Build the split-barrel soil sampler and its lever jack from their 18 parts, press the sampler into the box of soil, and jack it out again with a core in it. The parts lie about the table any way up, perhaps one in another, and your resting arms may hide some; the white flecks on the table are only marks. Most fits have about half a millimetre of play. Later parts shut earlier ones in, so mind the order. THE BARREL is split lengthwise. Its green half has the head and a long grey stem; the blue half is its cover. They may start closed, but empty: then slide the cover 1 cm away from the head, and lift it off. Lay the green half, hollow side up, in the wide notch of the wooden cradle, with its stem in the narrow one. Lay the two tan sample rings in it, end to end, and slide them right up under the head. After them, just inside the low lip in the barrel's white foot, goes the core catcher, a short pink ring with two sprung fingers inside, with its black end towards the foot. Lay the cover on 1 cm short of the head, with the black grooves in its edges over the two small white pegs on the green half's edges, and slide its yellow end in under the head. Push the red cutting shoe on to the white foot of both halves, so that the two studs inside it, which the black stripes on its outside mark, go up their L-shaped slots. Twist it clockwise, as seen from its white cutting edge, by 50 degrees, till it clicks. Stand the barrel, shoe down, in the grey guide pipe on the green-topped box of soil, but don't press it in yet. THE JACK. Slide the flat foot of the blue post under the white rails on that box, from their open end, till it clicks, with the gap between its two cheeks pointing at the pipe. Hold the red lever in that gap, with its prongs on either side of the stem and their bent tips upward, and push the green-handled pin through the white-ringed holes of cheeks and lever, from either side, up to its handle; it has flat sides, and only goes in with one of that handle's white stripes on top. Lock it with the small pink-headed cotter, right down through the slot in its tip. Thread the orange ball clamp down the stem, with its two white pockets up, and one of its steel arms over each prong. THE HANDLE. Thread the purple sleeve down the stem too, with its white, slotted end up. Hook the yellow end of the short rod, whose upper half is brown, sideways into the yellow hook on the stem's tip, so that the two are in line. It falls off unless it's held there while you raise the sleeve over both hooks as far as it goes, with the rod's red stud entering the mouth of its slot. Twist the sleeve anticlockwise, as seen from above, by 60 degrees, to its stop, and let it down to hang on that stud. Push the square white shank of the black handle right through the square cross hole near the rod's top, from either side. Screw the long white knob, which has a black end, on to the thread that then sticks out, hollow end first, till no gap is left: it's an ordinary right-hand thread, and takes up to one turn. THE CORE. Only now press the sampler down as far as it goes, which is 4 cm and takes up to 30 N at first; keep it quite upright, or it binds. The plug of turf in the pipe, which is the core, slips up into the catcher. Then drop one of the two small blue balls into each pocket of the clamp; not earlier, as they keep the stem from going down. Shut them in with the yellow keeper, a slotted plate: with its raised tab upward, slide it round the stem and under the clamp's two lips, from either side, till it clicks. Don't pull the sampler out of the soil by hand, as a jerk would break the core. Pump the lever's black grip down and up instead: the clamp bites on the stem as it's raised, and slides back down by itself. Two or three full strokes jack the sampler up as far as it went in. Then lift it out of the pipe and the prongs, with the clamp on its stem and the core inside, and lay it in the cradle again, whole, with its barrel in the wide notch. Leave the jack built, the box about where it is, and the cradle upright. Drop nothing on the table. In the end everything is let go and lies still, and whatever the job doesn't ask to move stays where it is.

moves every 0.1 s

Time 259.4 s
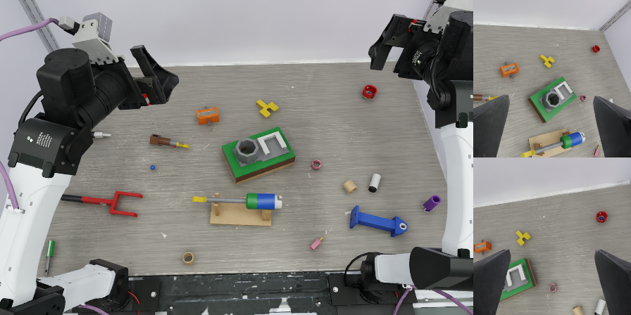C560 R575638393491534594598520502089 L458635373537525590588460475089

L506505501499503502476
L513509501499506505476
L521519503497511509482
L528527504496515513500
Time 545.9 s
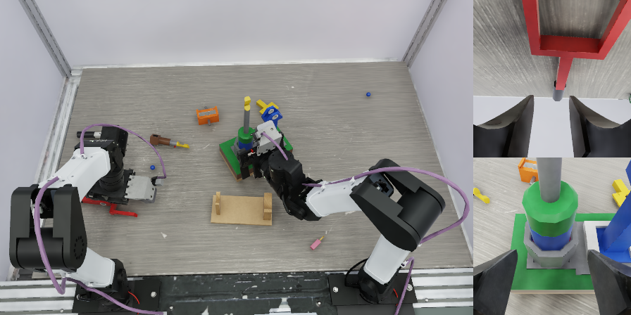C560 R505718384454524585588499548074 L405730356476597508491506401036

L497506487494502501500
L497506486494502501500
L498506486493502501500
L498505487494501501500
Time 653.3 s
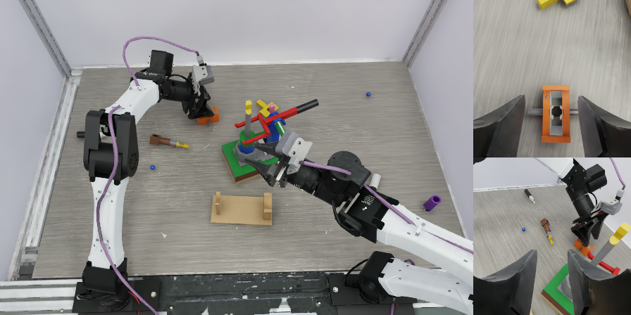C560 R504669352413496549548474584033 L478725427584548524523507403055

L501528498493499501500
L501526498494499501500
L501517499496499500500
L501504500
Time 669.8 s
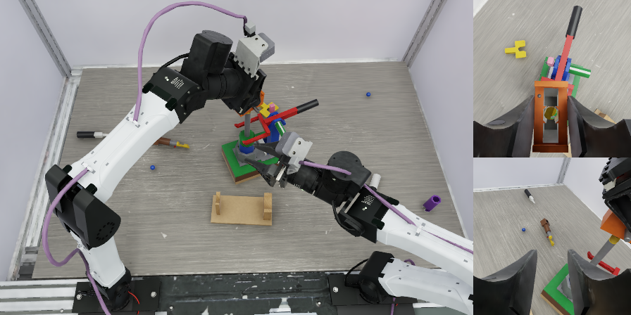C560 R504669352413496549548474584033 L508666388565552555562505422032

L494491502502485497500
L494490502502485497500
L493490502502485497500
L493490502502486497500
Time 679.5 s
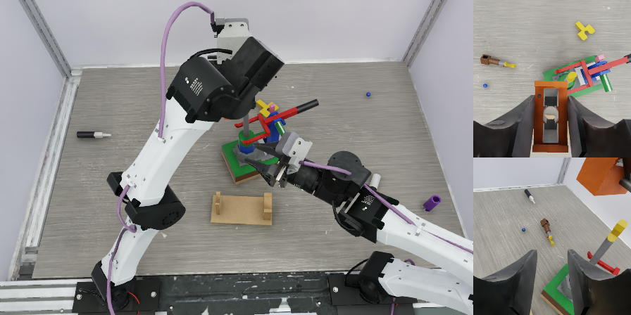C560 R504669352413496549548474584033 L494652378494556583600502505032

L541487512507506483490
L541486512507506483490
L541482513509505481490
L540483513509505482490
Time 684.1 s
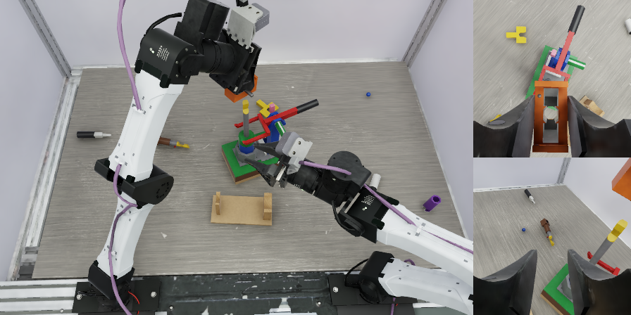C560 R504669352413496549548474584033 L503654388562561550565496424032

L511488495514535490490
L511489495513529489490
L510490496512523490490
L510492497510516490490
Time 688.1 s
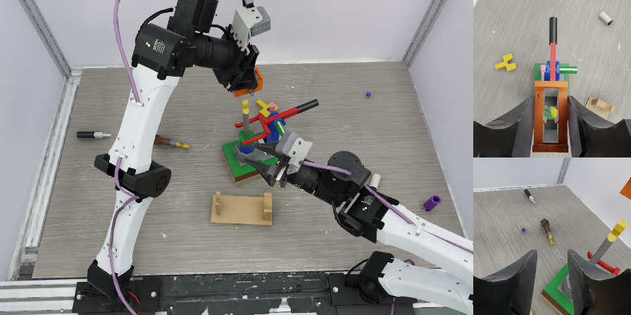C560 R504669352413496549548474584033 L507653389579553532538500408032

L496515493505497495490
L496515493504497494490
L496515493504497494490
L496515493504497494490
L496514493504497494490
L496515493504497494490
L496515493504497494490
L496515493504497494490
L496515493504497494490
L496515493504497494490
L500499500500500500490
L499497500
L498495499
L497492499500500499490
L494484495
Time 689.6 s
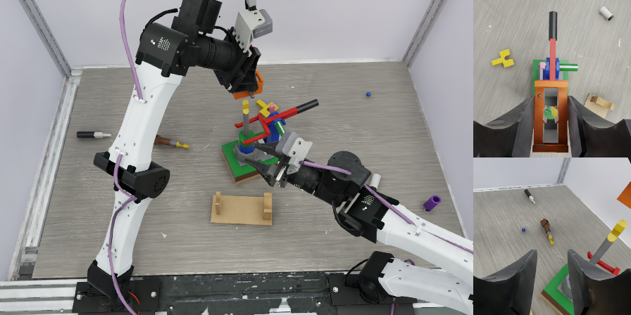C560 R504669352413496549548474584033 L507656390577555531538498408032

L491474492504500496490
L489471489505500496490
L486473488505499495490
L484480487504499496490
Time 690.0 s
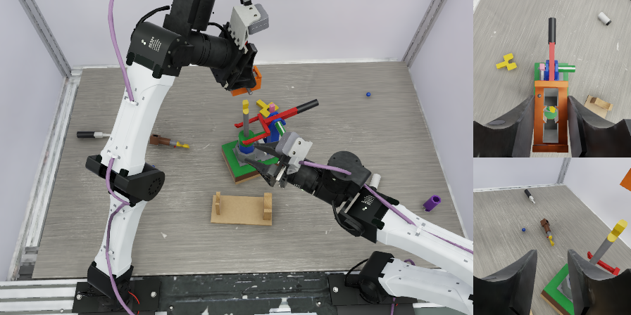C560 R504669352413496549548474584033 L506649387579551534538502408032

L482489485502499497490
L481507485
L480514483497499499490
L479513479499499497490
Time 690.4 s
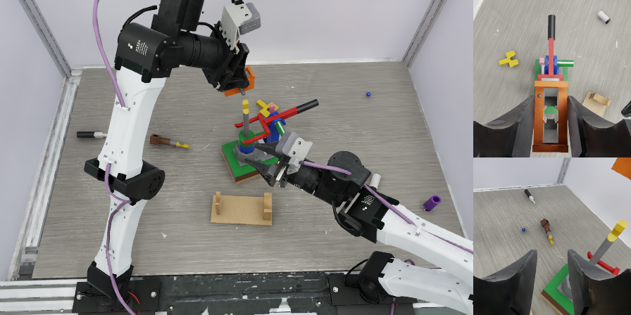C560 R504669352413496549548474584033 L502648385578552534539502408032

L478512476501499495490
L476513472502499494490
L474516469503499493490
L473518466504498492490
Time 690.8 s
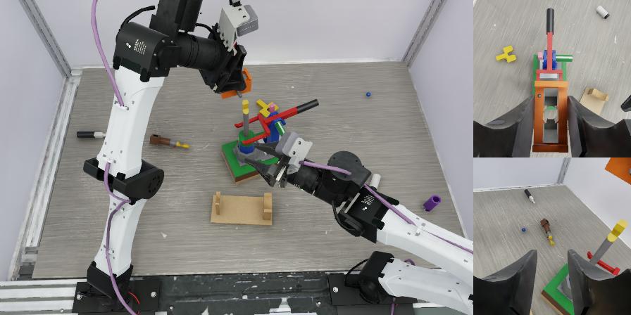C560 R504669352413496549548474584033 L501649384578554533539500408032

L473519464505498492490
L473520463505498492490
L473520464505498492490
L472520464505497493490
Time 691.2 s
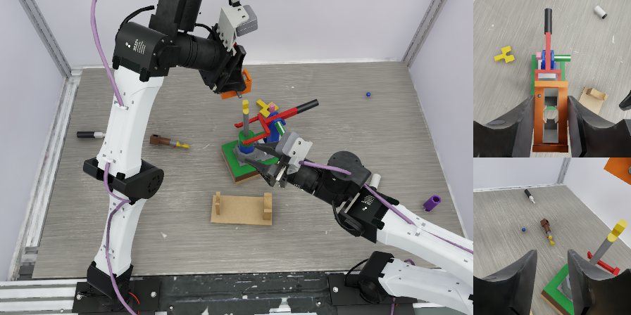C560 R504669352413496549548474584033 L501649384578553532538500407032

L472520465505497493490
L472521465505497493490
L472521465505497493490
L472522466505497493490
L473524466505497493490
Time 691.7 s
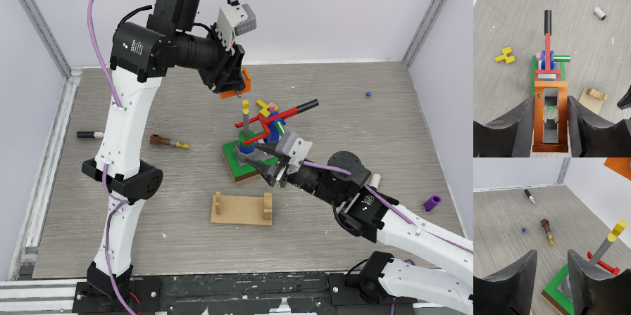C560 R504669352413496549548474584033 L500647383579552532538500407032

L474525467504497494490
L474526468504497494490
L474526468504497494490
L474526468504497494490
L474526468504497494490
L474526468504497494490
L474526468504497494490
L502499503499500500490
L503495505
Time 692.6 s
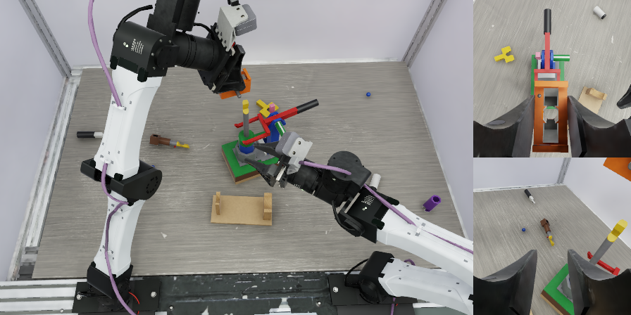C560 R504669352413496549548474584033 L500648383579553532538500407032

L505496508
L507490512504500498490
L509493516505500497490
L510501517
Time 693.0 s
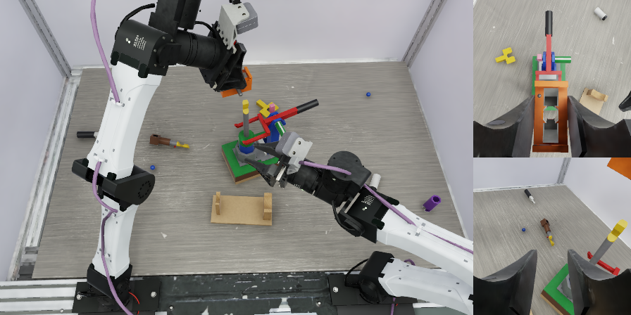C560 R504669352413496549548474584033 L501647384579552532538500407032

L510509516
L510517516
L511520516
L513522516499499500490
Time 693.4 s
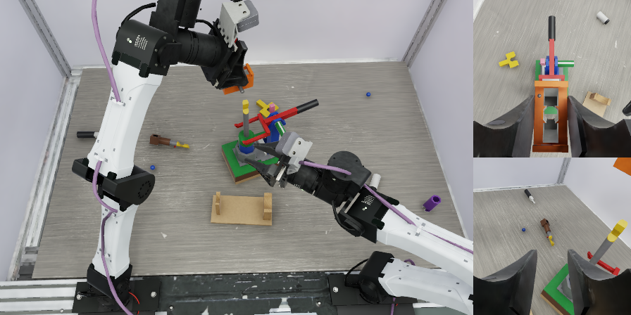C560 R504669352413496549548474584033 L502647386579551533538501407032

L514523515499498499490
L514522512500498498490
L511506505505497495490
L510484505511497491490
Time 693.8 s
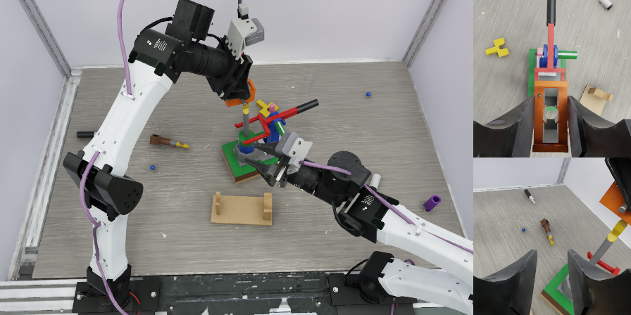C560 R504669352413496549548474584033 L503660388577557530539495408032

L509479506511497491490
L509487504508497493490
L510497504505497495490
L509504503502498497490
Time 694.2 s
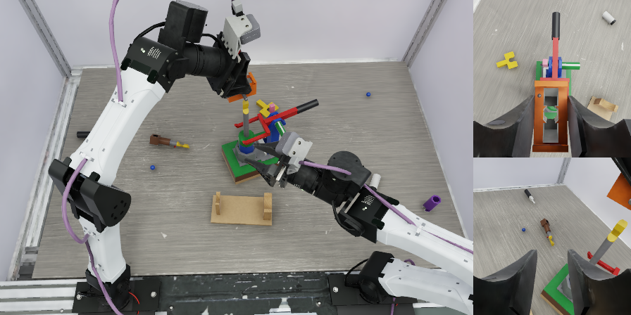C560 R504669352413496549548474584033 L504657388579550534540500408032

L508504502502498498490
L507501501503498498490
L506499500503498498490
L506497499502498498490
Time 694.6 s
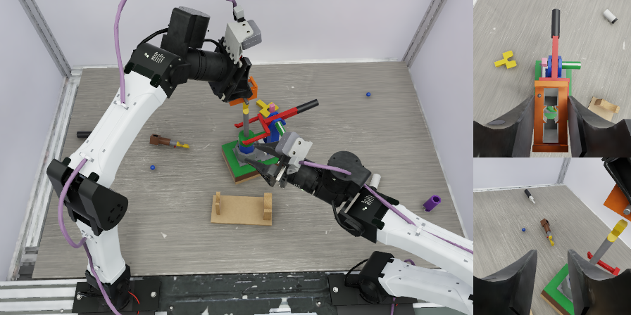C560 R504669352413496549548474584033 L504659388580550535540501408032

L506494500502498498490
L505495501502498498490
L505497501
L505497500
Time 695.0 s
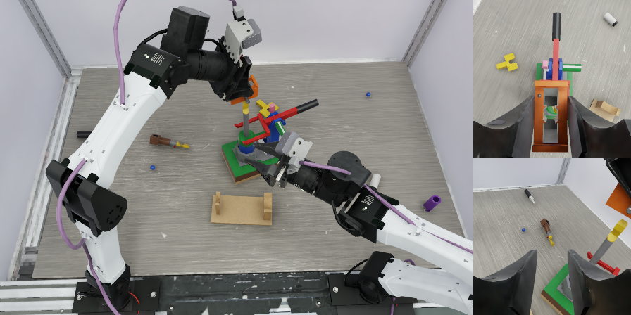C560 R504669352413496549548474584033 L505658389580548536540501408032

L504497500
L503498500
hold
hold
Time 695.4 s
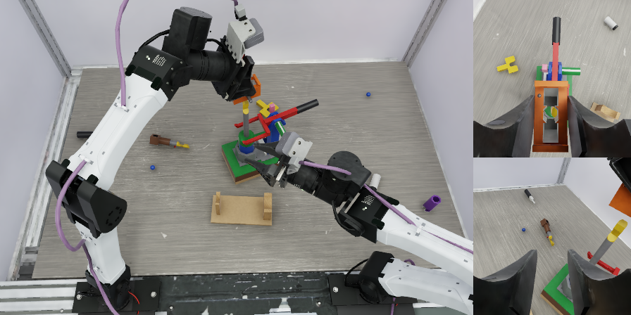C560 R504669352413496549548474584033 L506658388580547537541502409032

hold
hold
hold
L500503499
L501505499
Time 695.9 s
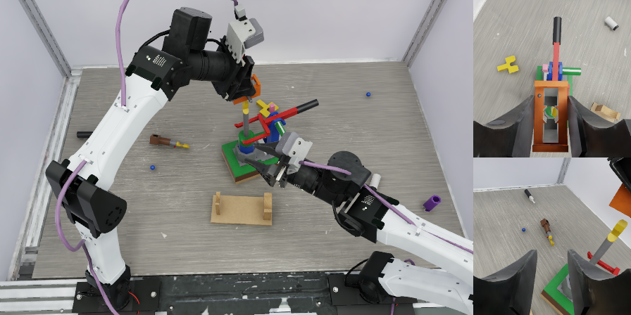C560 R504669352413496549548474584033 L506658389580548537542502409032

L501506498
L502506498
L502503498
L502502499
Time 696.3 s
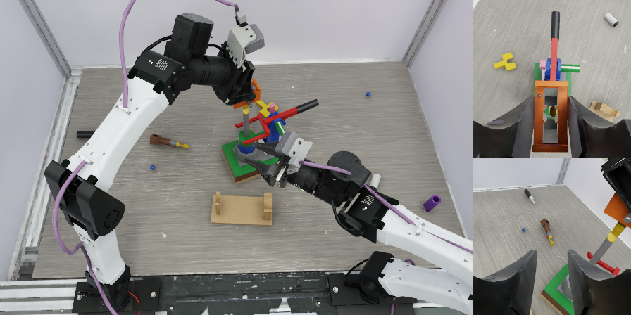C560 R504669352413496549548474584033 L506661388579549537541501409032

hold
hold
L501498500
hold
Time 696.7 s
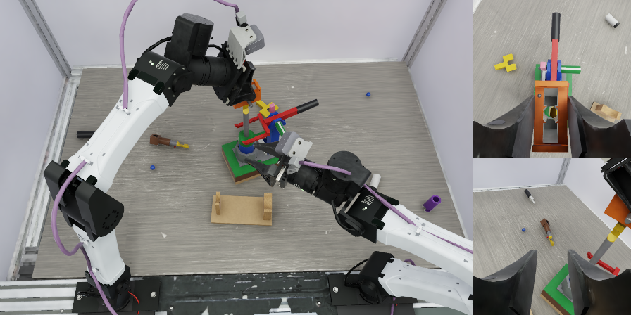C560 R504669352413496549548474584033 L506661388580548537542502409032

hold
hold
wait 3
L500502500
L500503500499501500490
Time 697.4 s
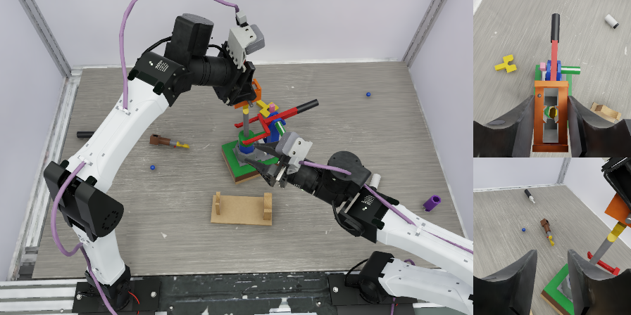C560 R504669352413496549548474584033 L506661388580548537541502409032

L500504500
L500504500
L501506500498501501490
L501506500
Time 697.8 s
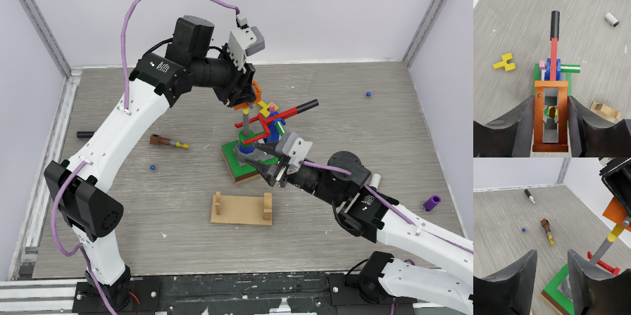C560 R504669352413496549548474584033 L506662388580548537541501409032

L501504501
L501506501
L501506501
L501507501498501501490
L501506501
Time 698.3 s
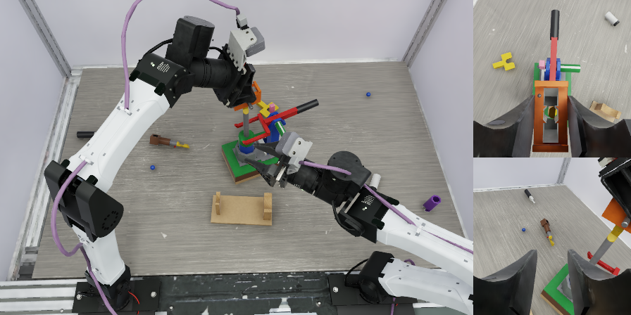C560 R504669352413496549548474584033 L506662388579548537541501409032

L501505501
L501506501
L501505501
L501505501
L501505500
L501505500
L501505501
L501505500
L501505500
L501504500
L500504501
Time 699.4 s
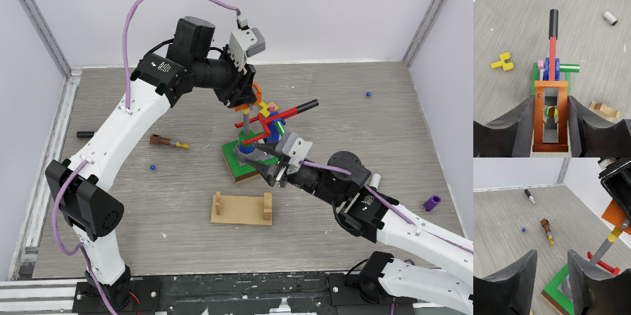C560 R504669352413496549548474584033 L507663388580549536541500409032

L500502500
hold
hold
L500498501
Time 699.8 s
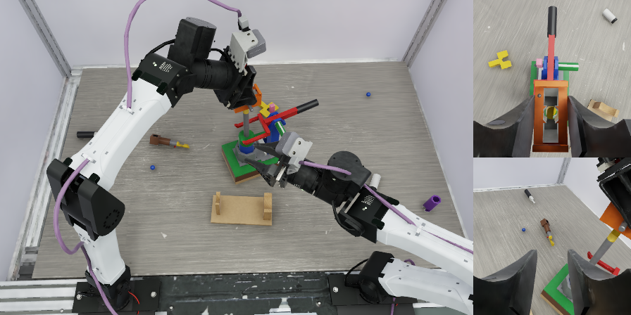C560 R504669352413496549548474584033 L507664387580550535540499409032

L500498501
L500497501
L500498501
L500498501
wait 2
L500501501501499500505
L500503501502499499500
L500506501
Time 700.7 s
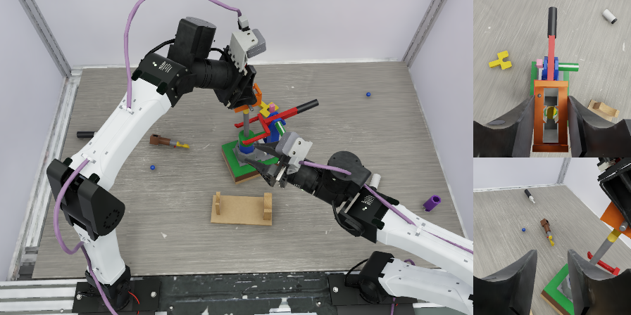C560 R504669352413496549548474584033 L507665388580550535540499409032

L500509501503499499500
L501505500503499499500
L502498501504499499500
L503495501504499499500
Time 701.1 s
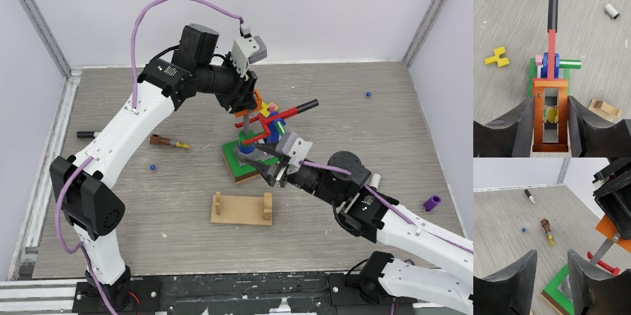C560 R504669352413496549548474584033 L507669388579551534540498409032

L503500501503500500500
L503504501
L502508501
L502512502
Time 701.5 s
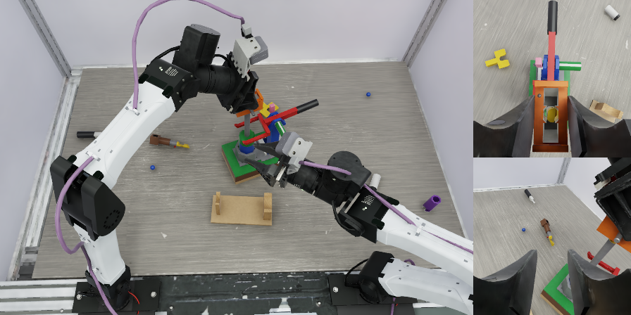C560 R504669352413496549548474584033 L508670388579551534540499408032

L501516501
L501516500
L500514500503499499500
L500513500504499499500
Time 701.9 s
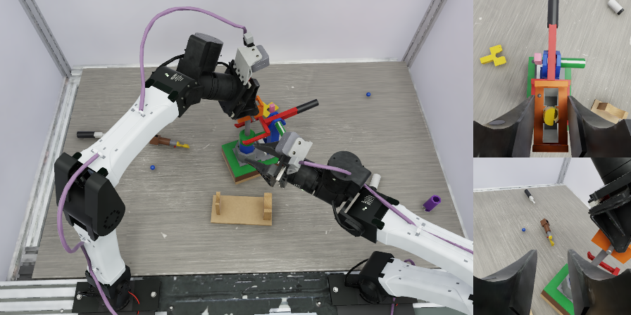C560 R504669352413496549548474584033 L508677389579552533540498408032

L499514499504499499500
L498512498504499499500
L498510497504499499500
L498508497504499498500
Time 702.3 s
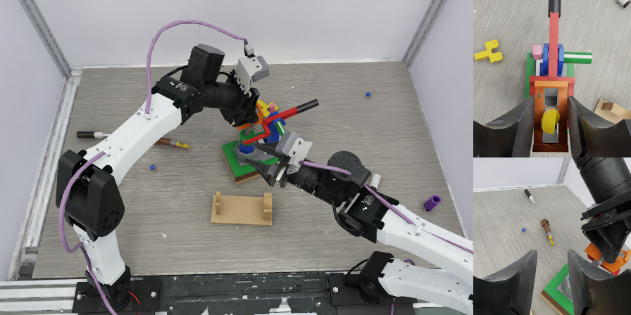C560 R504669352413496549548474584033 L509685389578553533540497408032

L498508497504499498500
L498509497504499498500
L498509497504499498500
L497508498504499498500
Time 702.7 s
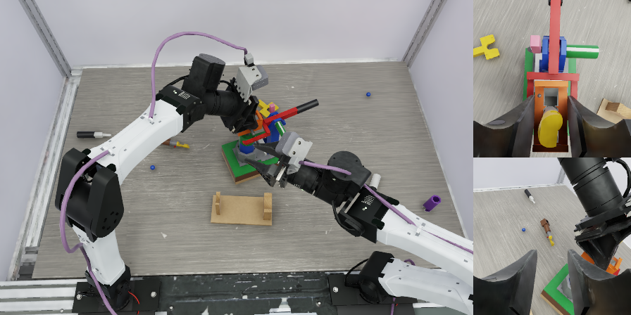C560 R504669352413496549548474584033 L508691389578553533540497408032

L497506499504499498500
L496502499505499498500
L496501499504499498500
L496500499504499498500
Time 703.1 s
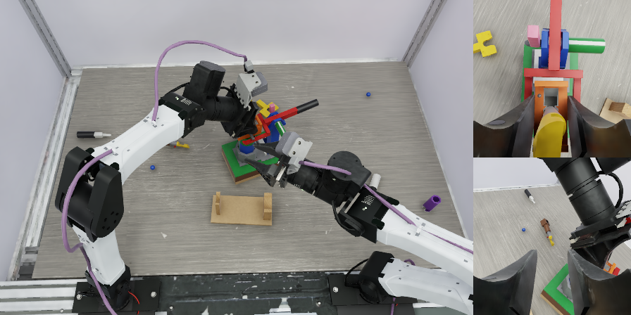C560 R504669352413496549548474584033 L508695389578553533540498408032

L497499499504499498500
L498497498504499498500
L498498498504499498500
L497499498504499499500
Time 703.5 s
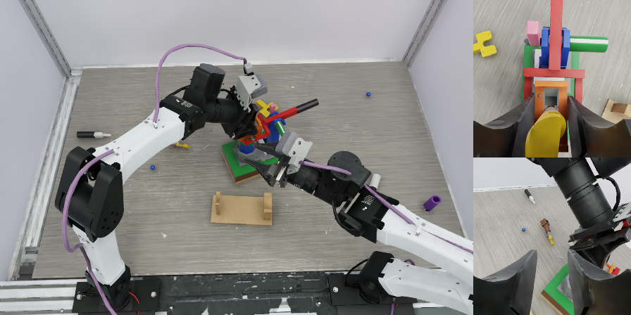C560 R504669352413496549548474584033 L508697389579552533540498408032

L496499498503499499500
L496499499503499499500
L496499499503499499500
L497499498
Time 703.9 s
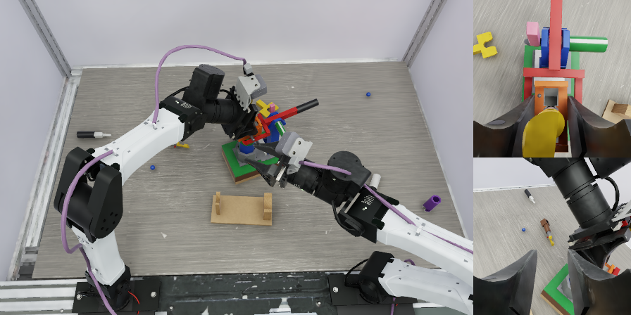C560 R504669352413496549548474584033 L508697389579551534540499408032

L497499498
L497499498
L497499499
L498500499
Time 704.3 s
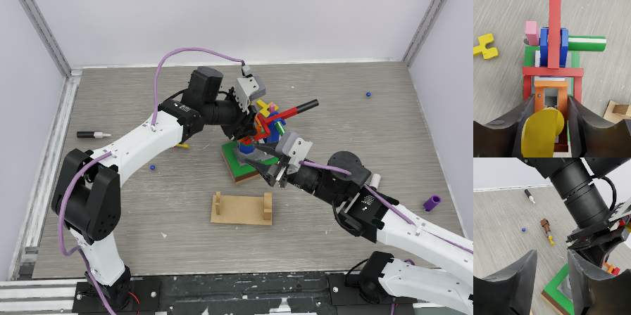C560 R504669352413496549548474584033 L508696389579550535540500408032

L498500500
hold
hold
hold
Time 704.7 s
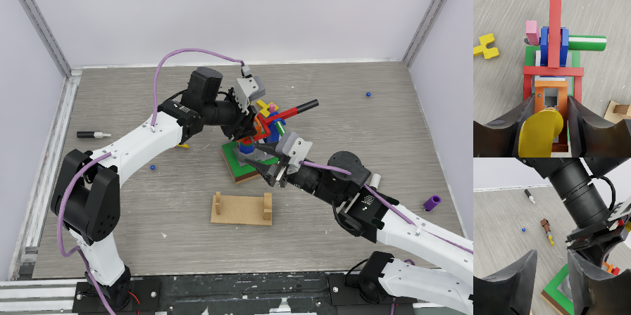C560 R504669352413496549548474584033 L508696389579550535540500408032

L499500500500499501522
L499500500500499501522
L499500499499499501519
hold
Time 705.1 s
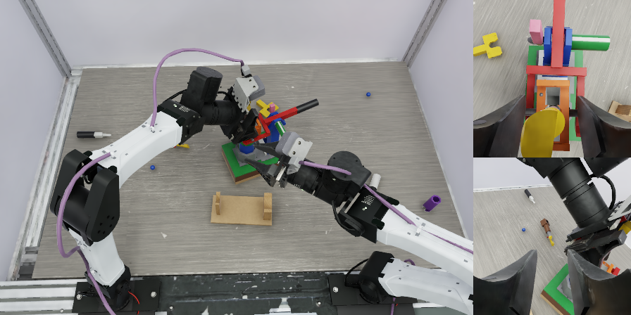C560 R504669352413496549548474584033 L507696389579550537541502409053

hold
hold
hold
hold
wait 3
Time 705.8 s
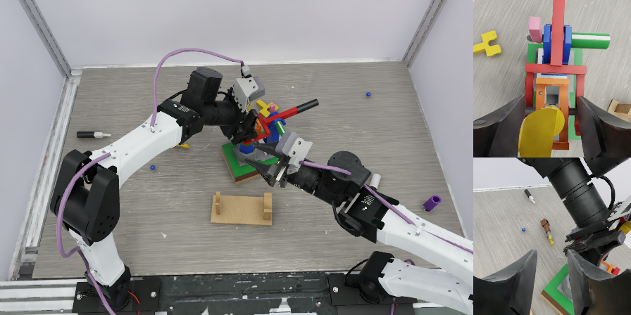C560 R504669352413496549548474584033 L507697389578551536541501409053

hold
hold
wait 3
L501498500
hold
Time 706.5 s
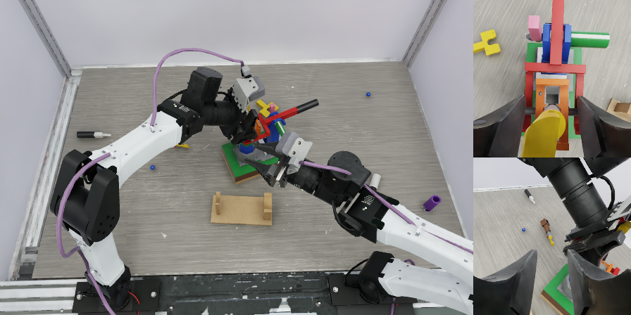C560 R504669352413496549548474584033 L507697389578551536541501409053

hold
hold
hold
hold
R505499508501503498515 L502493497501505494493
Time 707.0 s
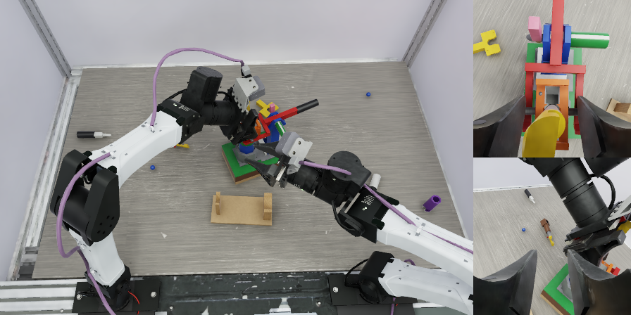C560 R504669352413496549548474584034 L507696389578551536541501409053

R509498516502506496515 L503486493502509488493
R517505527502510491511 L502479492504512484494
R523512535502514486500 L500476492506514481500
R519512529502512488500 L497482496505510485500
